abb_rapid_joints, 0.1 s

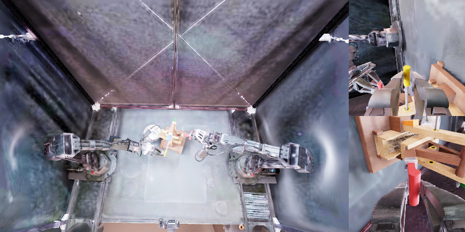R joints -21 -22 41 -5 24 -90, 151 -107 196, 28 65 -70, 18 68 71, 13. L joints 21 -8 55 45 -31 -118, 52 57 155, -7 -93 -36, 9 36 -93, 10. Camera -165 3 1142, 42 -1 -91, 1 -100 1
T_ROB_R: MoveAbsJ [-20.9,-21.5,40.6,-4.9,23.9,-89.6], vmax, fine, tool0;
T_ROB_R: g_MoveTo 12.8;
T_ROB_L: MoveAbsJ [20.9,-7.9,54.6,45.4,-31.3,-117.5], vmax, fine, tool0;
T_ROB_L: g_MoveTo 10.2;

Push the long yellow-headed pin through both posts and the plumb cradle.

T_ROB_R: g_MoveTo 0.5;
T_ROB_L: MoveAbsJ [22.8,-7.2,53.7,47.8,-31.8,-119.2], vmax, fine, tool0;
T_ROB_L: g_MoveTo 0.0;
